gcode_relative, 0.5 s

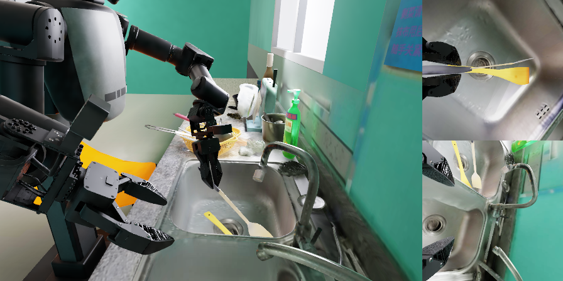R 372 -453 331, 75 30 -59, 36 -93 -2, 92. L 409 -45 148, 22 -29 -93, -73 -69 4, 15. Camera 469 -787 625, -9 92 -38, 100 9 0

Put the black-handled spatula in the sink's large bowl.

T2 G91 G1 X1.1 Y8.3 Z-74.6 A4.0 B0.6 C-2.7 S0.0
